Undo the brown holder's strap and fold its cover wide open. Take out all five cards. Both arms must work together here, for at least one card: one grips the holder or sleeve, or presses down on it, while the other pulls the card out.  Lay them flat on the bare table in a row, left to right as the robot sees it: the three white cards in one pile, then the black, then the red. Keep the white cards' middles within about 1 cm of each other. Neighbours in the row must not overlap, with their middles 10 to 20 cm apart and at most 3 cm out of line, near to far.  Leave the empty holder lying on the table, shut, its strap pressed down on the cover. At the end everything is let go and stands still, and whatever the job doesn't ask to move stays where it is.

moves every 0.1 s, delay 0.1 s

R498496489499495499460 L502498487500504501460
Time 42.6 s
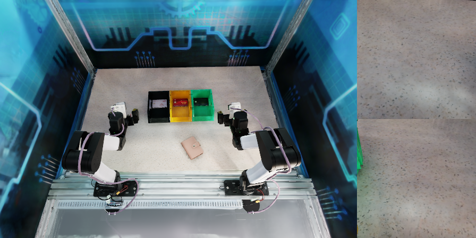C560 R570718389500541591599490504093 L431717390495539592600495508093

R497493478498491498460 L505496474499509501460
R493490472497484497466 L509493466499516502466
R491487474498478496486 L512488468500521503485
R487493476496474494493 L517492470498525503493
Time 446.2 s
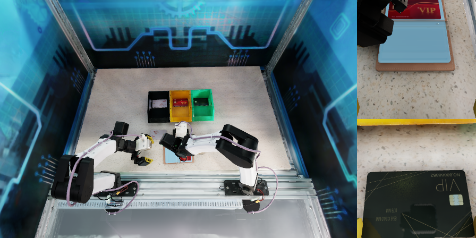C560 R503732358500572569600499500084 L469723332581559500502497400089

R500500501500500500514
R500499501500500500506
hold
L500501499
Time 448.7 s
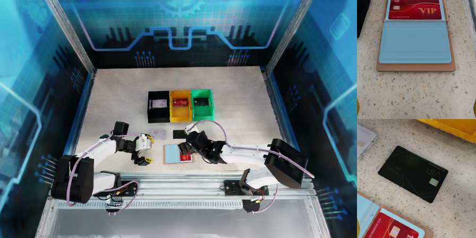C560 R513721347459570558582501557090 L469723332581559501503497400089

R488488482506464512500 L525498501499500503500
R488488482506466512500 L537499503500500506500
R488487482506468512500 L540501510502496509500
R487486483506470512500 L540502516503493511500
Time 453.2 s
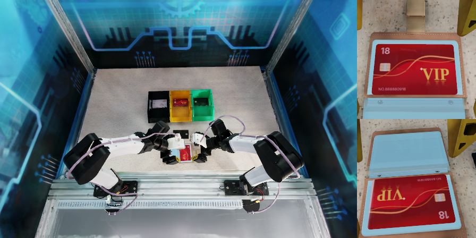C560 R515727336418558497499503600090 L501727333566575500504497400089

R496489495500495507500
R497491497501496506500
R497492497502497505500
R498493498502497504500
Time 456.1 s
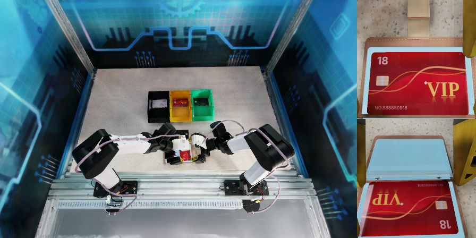C560 R514730335413549496495500600090 L505732334561579502505499400089

R501500498
hold
hold
hold
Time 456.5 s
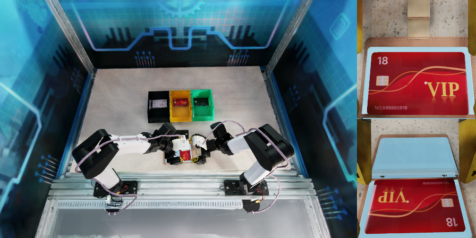C560 R514730335413549495494500600090 L505732334561579502505499400089

R500502499500500500500 L499500500
R501504498 L498501500
R501505498498500499500 L498500500
R501505498 L497501500
R500505499498500499500 L497502499
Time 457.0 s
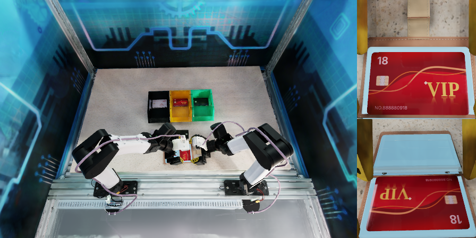C560 R515731335413549495494501600090 L505732334561579502505499400089

R501505498 L497503499
R502508498497501497500 L498502498
R504510497496501496500 L497503498
R505511496495502495500 L497503498
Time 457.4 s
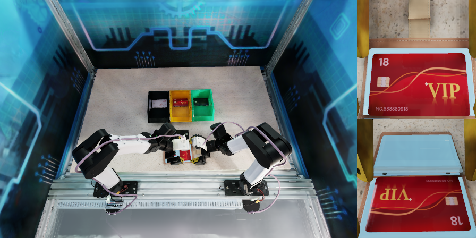C560 R514732335413548494494500600090 L505731334562579503505500400089

R506513496495502494500 L496503498
R508516495494503492500 L496503498
R508516495494503492500 L496503498
R508516495493503492500 L497503497
R508516495494503492500 L497503497
R508516495494503492500 L497503497
R508516495494503492500 L496503498
R508516495494503492500 L497503498
R508516495494503492500 L497503497
R508515495494503492500 L497503497
R508515495494503493500 L497503498
R507515495494503493500 L496503498
R507515495494503493500 L497503498
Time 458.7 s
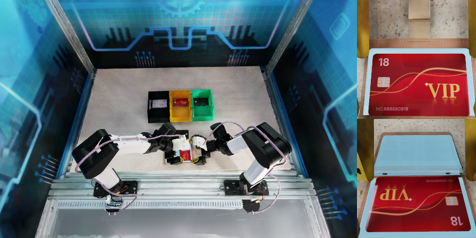C560 R514732335413548494493500600090 L505731334562579503505500400089

R507515495494503493500 L497503497
R507515496494503493500 L497503497
R508515495494503493500 L497503497
R508515496494503493500 L497503498
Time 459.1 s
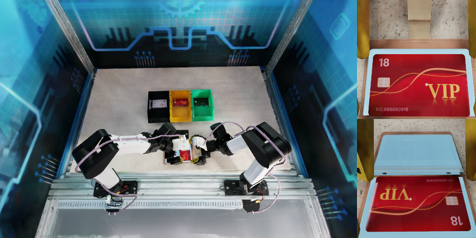C560 R514732335413548494493500600090 L505731334562579503505500400089

R508514496494503492500 L497503498
R508514495494503492500 L496503498
R507514496494503493500 L497503497
R508514496494503492500 L497503497
R508514496494503492500 L497503497
R507514495494503492500 L497503498
R507514496494503492500 L497503498
R508514496494503492500 L497503498
R508514496494503492500 L497503497
R508514496494503492500 L497503497
R507514496494503492500 L497503497
R507514496494503493500 L496503498
R508514495494503492500 L496503498
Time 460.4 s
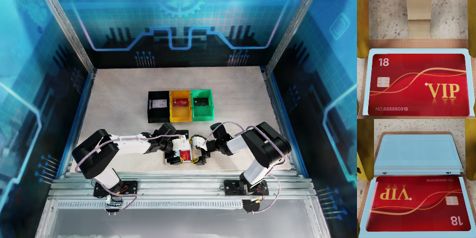C560 R514732335413548494493500600090 L505732334561579502505499400089

R508514496494503492500 L496502498499500501500
R508514496494503492500 L496501498
R507514495494503492500 L496502498
R507514496494503492500 L496503498
R508514496494503492500 L496502499
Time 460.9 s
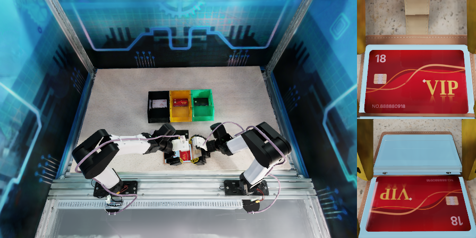C560 R514732335413548494493500600090 L504733334561579502505499400089

R508514496494503492500 L497501499
R507514495494503492500 L498501500
R508514496494503492500 L498501500
R508514496494503492500
R507514495494503492500 L498500500
R507514496494503492500 L498501500
R508514496494503492500 L498501500
R508514496494503492500 L498500500
R507514496494503492500
R507514495494503492500
R508514496494503492500
R508514496494503492500
R508514496494503492500
R507514495494503492500
R507514495494503492500
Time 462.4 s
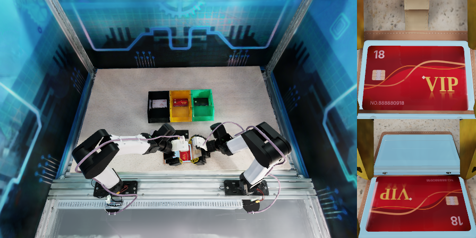C560 R514732335413548494493500600090 L503733334561580502505499400089

R508514496494503492500
R508514496494503492500
R507514496494503492500 L500500499500500501500
R507514496494503492500 L500501499
R508514496494503492500 L500501499
R508514496494503492500 L499502498499500501500
R507514496494503492500 L500502499
R507514496494503492500 L501502499
R508514496494503492500 L502502499
R508514495494503492500 L502502499
R507514496494503492500 L502502500
R507514496494503492500 L502502499
R508514496494503492500 L502502499
R507514496494503493500 L502502499
R508514496494503492500 L502502499
R507514496494503492500 L502502499
R508514496494503492500 L502501500
R508514496494503492500 L502501500
R508514495494503492500
R507514496494503492500
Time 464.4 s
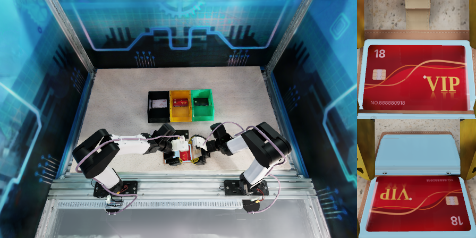C560 R514732335413548494493500600090 L503733334561580502505499400089

R507514496494503492500
R508514496494503492500
R508514496494503492500
R507514496494503492500
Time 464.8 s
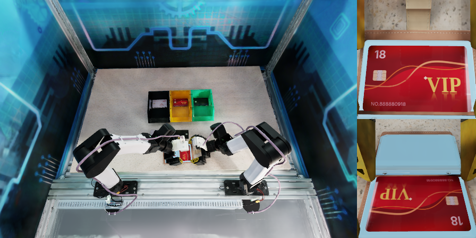C560 R514732335413548494493500600090 L504733334560580502505498400089

R507514495494503492500
R508514496494503492500
R508514496494503492500
R508514496494503492500 L498503499499500502500
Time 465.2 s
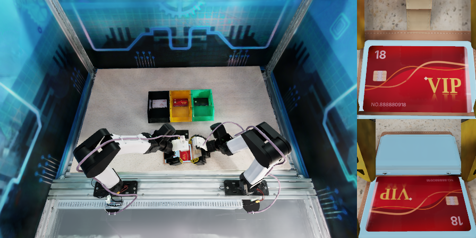C560 R514732335413548494493500600090 L504733334560580502505498400089

R507514495494503492500 L496506498498500503500
R507514495494503492500 L495507497498500503500
R507514495494503493500 L493509496498500504500
R507514495494503493500 L492511495498500505500
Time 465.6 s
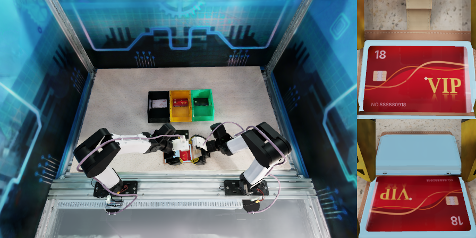C560 R514732335413548494493500600090 L504733334560580501505498400089

R507513495494503493500 L490513494497500506500
R507513495494503493500 L487516493497499507500
R507513495494503493500 L488515493497499506500
R507513495494503493500 L488515494497499506500
R507513495494503493500 L488515494497500506500
R507513495494503493500 L488515493497500506500
R507513495494503493500 L488515493497500506500
R507513495494503493500 L489515493497500506500
R507513495494503493500 L489515494497500506500
R507513495494503493500 L489515494497500506500
R507513495494503493500 L489515494498500506500
R507513495494503493500 L489515494498500506500
R507513495494503493500 L489515494499500506500
R507513495494503493500 L488515494500500506500
R507513495494503493500 L488516493500500506500
R507513495494503493500 L488516493500501506500
R507513495494503493500 L488516493500501506500
R507513495494503493500 L488516493500501506500
R507513495494503493500 L488516493500501506500
R507513495494503493500 L488516493500501506500
R507513495494503493500 L488516493499501506500
R507513495494503493500 L488516493499501506500
R507513495494503493500 L488516493499501506500
R507513495494503493500 L488516493499500506500
R507513495494503493500 L488516493500501506500
R507513495494503493500 L488516493500501506500
R507513495494503493500 L488516493501501506500
R507513495494503493500 L488516493501501506500
R507513495494503493500 L488516493501501506500
R507513495494503493500 L487516493502501506500
R507513495494503493500 L488516493502501506500
R507513495494503493500 L488516493502501506500
R507513495494503493500 L487516493502501506500
R507513495494503493500 L487516493502501506500
R507513495494503493500 L488516493502501506500
R507513495494503493500 L487516493502501506500
R507513495494503493500 L487516493502501506500
R507513495494503493500 L488516493502501506500
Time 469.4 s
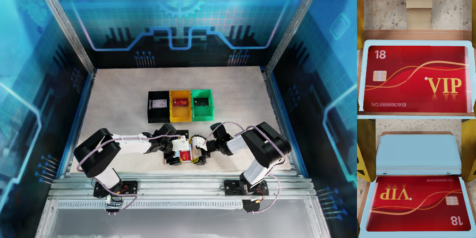C560 R514732335413548494493500600090 L504734334559581502505498400089

R507513495494503493500 L487516493502501506492
R507513495494503493500 L487516493502501506492
R507513495494503493500 L488516493502501506494
R507513495494503493500 L487516493501501506500
R507513495494503493500 L487516493502501506500
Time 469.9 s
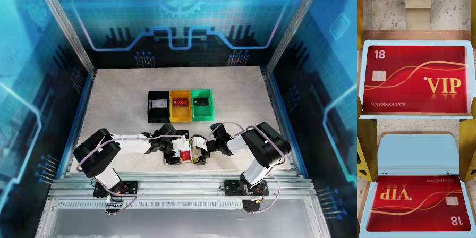C560 R514732335413548494493500600090 L504734334559581502505499400084

R507513495494503493500 L487516493501501506500
R507513495494503493500 L487516493501501506506
R507513495494503493500 L488516493502501506500
R507513495494503493500 L488516493502501506500
R507513495494503493500 L488516493502501506500
R507513495494503493500 L487516493501501506500
R507513495494503493500 L487516493501501506500
R507513495494503493500 L487516493501501506500
R507513495494503493500 L487516493501501506500
R507513495494503493500 L488516493501501506500
R507513495494503493500 L488516493501501506500
R507513495494503493500 L487516493501501506500
R507513495494503493500 L487516493501501506500
R507513495494503493500 L485518492501501507514
R507513495494503493500 L482520492500501508500
R507513495494503493500 L481521491500501509500
R507513495494503493500 L478523488499501510500
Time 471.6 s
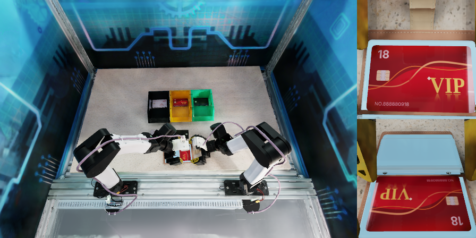C560 R514732335413548494493500600090 L504733335559581503506500400091

R507513495494503493500 L476525487498501511500
R507513495494503493500 L474526486498500512500
R507513495494503493500 L475526487498500512500
R507513495494503493500 L475525487498501511500
R507513495494503493500 L475525487498500511500
R507513495494503493500 L475526487498500511500
R507513495494503493500 L475526487498500511500
R507513495494503493500 L475525487498501511500
R507513495494503493500 L475525487498501511500
R507513495494503493500 L475526487498501511500
R507513495494503493500 L475525487498500511500
R507513495494503493500 L475525487498501511500
R507513495494503493500 L482519490498500509496
R507513495494503493500 L488513493499500506500
R507513495494503493500 L494506496499500503500
R507513495494503493500 L500500499500500500500
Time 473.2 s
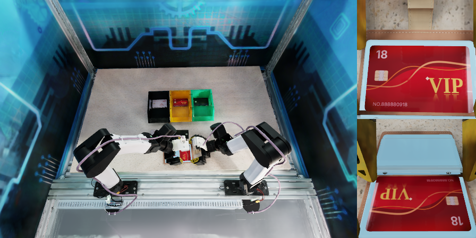C560 R514732335413548494493500600090 L504733334559581503506499400089

R507513495494503493500 L500497499
R507513495494503493500 L500495500502500500500
R507513495494503493500 L500494500502501496500
R507513495494503493500 L501493500502502491500
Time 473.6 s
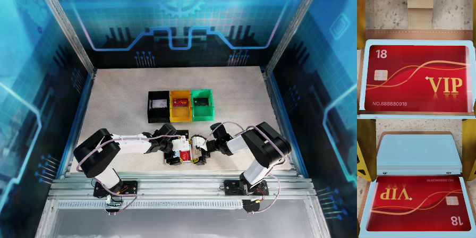C560 R514732335413548494493500600090 L504733334559581503506499400089

R507513495494503493500 L501494499502502492500
R507513495494503493500 L501496497501502493500
R507513495494503493500 L501497497501502495500
R507513495494503493500 L500498497501502495500
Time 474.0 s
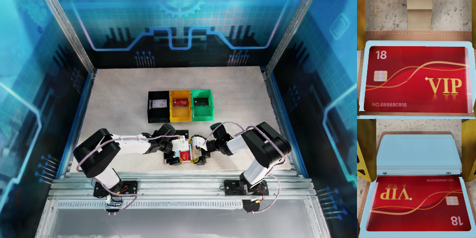C560 R514732335413548494493500600090 L504733334560580502505499400089

R507513495494503493500 L500498497501502495500
R507513495494503493500 L500498497501502495500
R507513495494503493500 L500497497501502496500
R507513495494503493500 L500497497501502496500
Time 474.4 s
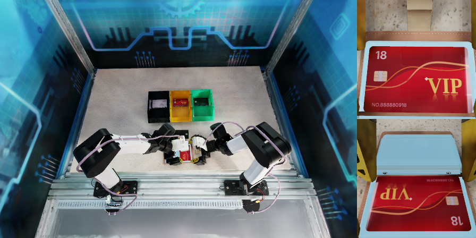C560 R514732335413548494493500600090 L504733334561579502505499400089

R507513495494503493500 L500497497501502496500
R507513495494503493500 L500498497501502496500
R507513495494503493500 L500498497501502496500
R507513495494503493500 L500497497501502496500
R507513495494503493500 L500498497501502496500
R507513495494503493500 L500498497501502496500
R507513495494503493500 L500497497501502496500
R507513495494503493500 L500498497501502496500
R507513495494503493500 L500498497501502496500
R507513495494503493500 L500497497501502496500
R507513495494503493500 L500498497501502496500
R507513495494503493500 L500498497501502496500
R507513495494503493500 L500498497501502496500
R507513495494503493500 L500498497501502496500
R507513495494503493500 L500498497501502496500
R507513495494503493500 L500498497501502497500
R507513495494503493500 L500498497501502497500
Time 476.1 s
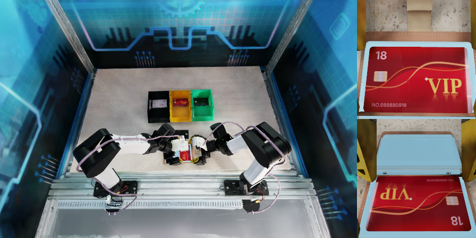C560 R514732335413548494493500600090 L504733334562578502505499400089

R507513495494503493500 L500498497501502497500
R507513495494503493500 L501494498502502497500
R507513495494503493500 L502491499503502496500
R507513495494503493500 L502488499503502495500
R507513495494503493500 L503486499504502495500
R507513495494503493500 L503488499503502495500
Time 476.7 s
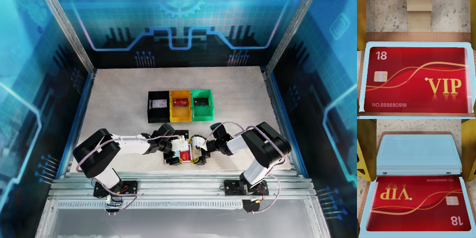C560 R514732335413548494493500600090 L504733334563578503505499400089

R507513495494503493500 L502492499503502496500
R507513495494503493500 L501496498502502497500
R507513495494503493500 L500498497501502498500
R507513495494503493500 L501497498501502498500
R507513495494503493500 L501497498501502497500
R507513495494503493500 L501497498501502497500
R507513495494503493500 L501497498501502498500
R507513495494503493500 L501497498501502498500
R507513495494503493500 L501497498501502498500
R507513495494503493500 L501497498501502498500
R507513495494503493500 L501497498501502498500
R507513495494503493500 L501497498501502498500
R507513495494503493500 L501497498
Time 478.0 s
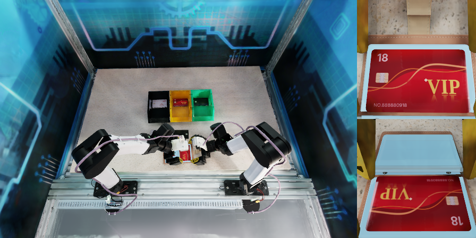C560 R514732335413548494493500600090 L504732334563578502504499400089

R507513495494503493500 L501497499
R507513495494503493500 L501496501
R507513495494503493500 L502496501502500498500
R507513495494503493500 L502496501
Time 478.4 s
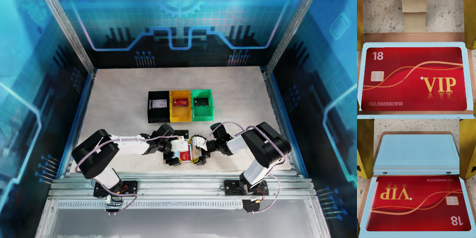C560 R514732335413548494493500600090 L504733333563578501504499400089

R507513495494503493500 L502496502
R507513495494503493500 L502495502
R507513495494503493500 L502495502
R507513495494503493500 L502495502
R507513495494503493500 L502495502
R507513495494503493500 L502495502
R507513495494503493500 L502495502
R507513495494503493500 L502495502
R507513495494503493500 L502496502
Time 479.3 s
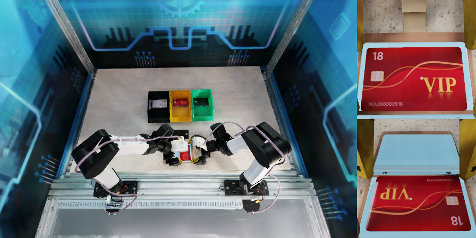C560 R514732335413548494493500600090 L504732333564577502504499400089

R507513495494503493500 L501497501
R507513495494503493500
R507513495494503493500
R507513495494503493500
R507513495494503493500 L500501500
R507513495494503493500 L499501501
R507513495494503493500 L499502501
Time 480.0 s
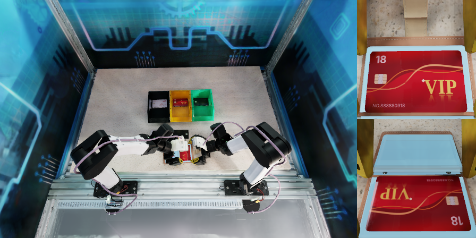C560 R514732335413548494493500600090 L504732334564576503504500400089

R507513495494503493500 L499503501
R507513495494503493500 L499503501
R507513495494503493500 L499502501
R507513495494503493500 L499502502
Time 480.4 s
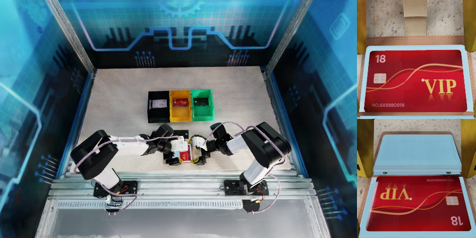C560 R514732335413548494493500600090 L504732334565576503504501400089

R507513495494503493500 L499502502
R507513495494503493500 L499502501
R507513495494503493500 L499502502
R507513495494503493500 L499502501
R507513495494503493500 L499502501
R507513495494503493500 L499502501
R507513495494503493500 L499502501
R507513495494503493500 L499502501
R507513495494503493500 L499502501
R507513495494503493500 L499502501
R507513495494503493500 L499502501
R507513495494503493500 L499502501
R507513495494503493500 L499502501
R507513495494503493500 L499502501
R507513495494503493500 L499502501
R507513495494503493500
R507513495494503493500
R507513495494503493500
R507513495494503493500
R507513495494503493500
R507513495494503493500
R507513495494503493500
R507513495494503493500
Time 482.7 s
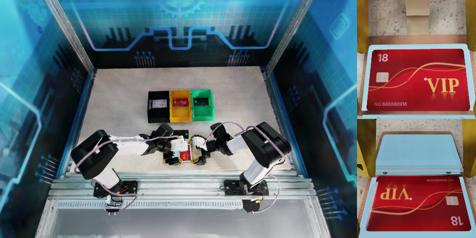C560 R514732335413548494493500600090 L504732334564576503504501400088

R507513495494503493500
R507513495494503493500
R507513495494503493500
R507513495494503493500 L500501499499500501500
R507513495494503493500 L500502499
R507513495494503493500 L500503499
R507513495494503493500 L500503499498500501500
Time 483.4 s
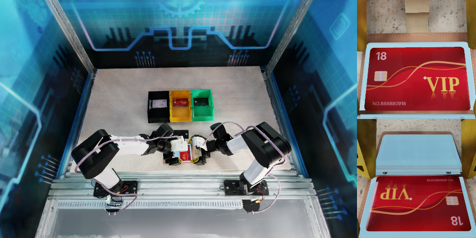C560 R514732335413548494493500600090 L504733334564577503504500400088

R507513495494503493500 L499503499
R507513495494503493500 L499504499
R507513495494503493500 L498504499
R507513495494503493500 L498504499
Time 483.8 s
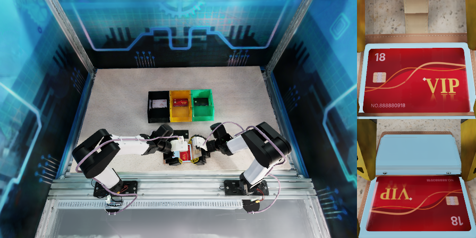C560 R514732335413548494493500600090 L504733334565576502503500400088

R507513495494503493500 L498503499499499503500
R507513495494503493500 L498503499499499503500
R507513495494503493500 L498503499499499503500
R507513495494503493500 L498503499499499503500
R507513495494503493500 L497503499499499503500
R507513495494503493500 L498503499499499503500
R507513495494503493500 L498503499499499503500
R507513495494503493500 L497503499499499503500
R507513495494503493500 L498503499499499503500
R507513495494503493500 L498503499499499503500
R507513495494503493500 L498503499499499503500
R507513495494503493500 L497503499499499503500
R507513495494503493500 L498503499499499503500
R507513495494503493500 L497503499499499503500
R507513495494503493500 L497503499499499503500
R507513495494503493500 L497503499499499503500
R507513495494503493500 L498503499499499503500
R507513495494503493500 L498503499499499503500
R507513495494503493500 L497503500
R507513495494503493500 L497503500
R507513495494503493500 L497503500
R507513495494503493500 L497503500
R507513495494503493500 L497503500
R507513495494503493500 L494507498498499504500
R507513495494503493500 L492509496497499505500
R507513495494503493500 L492510495497499506500
R507513495494503493500 L490512494497499507500
R507513495494503493500 L488514494496498507500
R507513495494503493500 L487514494496498508500
R507513495494503493500 L485516493496498509500
R507513495494503493500 L484518491495498510500
R507513495494503493500 L483519491495498510500
R507513495494503493500 L483519491495498510500
R507513495494503493500 L483519491495498510500
R507513495494503493500 L483519491495498510500
R507513495494503493500 L483519491495498510500
R507513495494503493500 L483519491495498510500
R507513495494503493500 L483519491495498510500
R507513495494503493500 L483519491495498510500
R507513495494503493500 L483519491495498510500
R507513495494503493500 L483519491495498510500
R507513495494503493500 L483519491495498510500
R507513495494503493500 L483519491495498510500
R507513495494503493500 L483519491495498510500
R507513495494503493500 L483518491495498510500
R507513495494503493500 L483518492495498510500
R507513495494503493500 L483517492495498510500
R507513495494503493500 L483517492495498510500
R507513495494503493500 L484517491495498510500
R507513495494503493500 L484517491495498510500
R507513495494503493500 L484517491495498509500
R507513495494503493500 L483517492495498510500
R507513495494503493500 L483517491495498510500
R507513495494503493500 L484517491495498510500
R507513495494503493500 L483517491495498510500
R507513495494503493500 L483517491495498510500
R507513495494503493500 L483516492495498509500
R507513495494503493500 L484516491495498509500
R507513495494503493500 L484516491496498509500
R507513495494503493500 L484515491496498509500
R507513495494503493500 L484515492496498509500
R507513495494503493500 L484515492496498509500
R507513495494503493500 L484515492496498509500
R507513495494503493500 L484515492496498509500
R507513495494503493500 L484515492496498509500
R507513495494503493500 L484515492496498509500
R507513495494503493500 L484515492496498509500
R507513495494503493500 L484515492496498509500
R507513495494503493500 L484514493496498509500
R507513495494503493500 L484514493496498509500
R507513495494503493500 L484514493496498509500
R507513495494503493500 L485513492496498508500
R507513495494503493500 L485513492496498508500
R507513495494503493500 L485513492496498508500
R507513495494503493500 L485513492496498508500
R507513495494503493500 L485513492496498508500
R507513495494503493500 L485513492496498508500
R507513495494503493500 L484513493496498508500
R507513495494503493500 L484513492496498508500
R507513495494503493500 L485513492496498508500
R507513495494503493500 L485512492496498508500
R507513495494503493500 L485512492497498508500
R507513495494503493500 L485512492497498508500
R507513495494503493500 L485512493497498508500
R507513495494503493500 L485512493497498508500
R507513495494503493500 L485512493497498508500
R507513495494503493500 L485512493497498508500
R507513495494503493500 L484512494497498508500
R507513495494503493500 L485512493497498508500
R507513495494503493500 L485512493496498508500
R507513495494503493500 L485511493497498508500
R507513495494503493500 L485510494497498507500
R507513495494503493500 L485510493497498507500
R507513495494503493500 L486510493497498507500
R507513495494503493500 L486510492497498508500
R507513495494503493500 L486510493497498507500
R507513495494503493500 L485510493497498507500
R507513495494503493500 L485510494497498507500
R507513495494503493500 L486510493497498508500
R507513495494503493500 L486510492497498507500
R507513495494503493500 L486509493497498507500
R507513495494503493500 L486509494497498507500
R507513495494503493500 L486509494497498507500
R507513495494503493500 L486509493497498507500
R507513495494503493500 L486509493497498507500
R507513495494503493500 L486509493497498507500
R507513495494503493500 L486509493497498507500
R507513495494503493500 L486509493497498507500
R507513495494503493500 L486509493497498507500
R507513495494503493500 L486509493497498507500
R507513495494503493500 L486508493497498507500
R507513495494503493500 L486507494498498507500
R507513495494503493500 L486507494498498507500
R507513495494503493500 L486507494498498507500
R507513495494503493500 L487507494498498506500
R507513495494503493500 L487507494498498506500
